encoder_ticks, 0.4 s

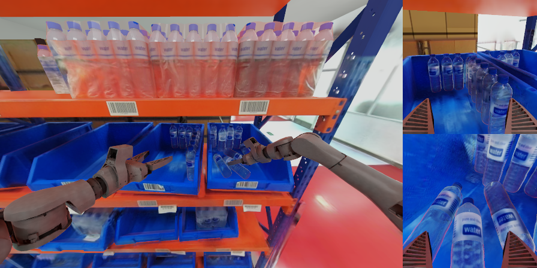R joints -19 -60 -24 -112 68 -61 -3, 667 -204 96, 65 35 -68, 51 -86 5, 119. L joints 95 40 -44 -158 -67 39 8, 495 222 254, 91 -33 -24, -34 -94 0, 119. Base. Camera 51 24 565, 91 0 -41, 0 -100 0
1828,1364,1770,769,2824,1359,2016,119,3127,2504,1549,250,1284,2493,2134,119,0,0,2048

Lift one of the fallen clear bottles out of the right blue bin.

1836,1369,1754,783,2809,1358,2025,77,3127,2504,1549,250,1284,2493,2134,119,0,0,2048
